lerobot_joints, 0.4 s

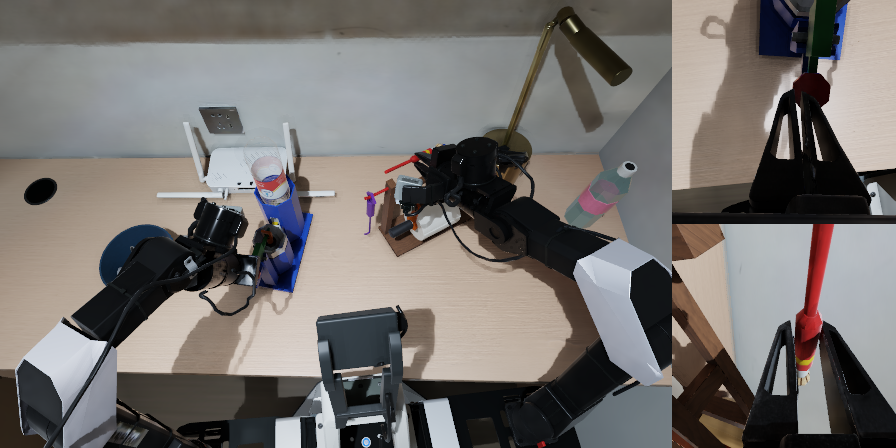R joints 22 94 -68 -7 -3 -77, 438 -163 237, 84 33 -43, 48 -9 87, 13. L joints -31 91 -83 52 11 -15, 292 186 184, 39 -11 -91, -26 -96 0, 0. Camera 1 15 851, 47 -1 -88, -12 -99 -5
{"right_j1.pos": 22.3, "right_j2.pos": 94.0, "right_j3.pos": -68.1, "right_j4.pos": -7.4, "right_j5.pos": -2.6, "right_j6.pos": -76.8, "right_grip.pos": 12, "left_j1.pos": -30.9, "left_j2.pos": 91.2, "left_j3.pos": -83.1, "left_j4.pos": 51.6, "left_j5.pos": 11.0, "left_j6.pos": -14.9, "left_grip.pos": 0}

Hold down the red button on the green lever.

{"right_j1.pos": 15.7, "right_j2.pos": 94.7, "right_j3.pos": -71.1, "right_j4.pos": -2.4, "right_j5.pos": -14.0, "right_j6.pos": -92.2, "right_grip.pos": 0, "left_j1.pos": -33.1, "left_j2.pos": 91.1, "left_j3.pos": -83.0, "left_j4.pos": 50.6, "left_j5.pos": 11.6, "left_j6.pos": -14.3, "left_grip.pos": 0}
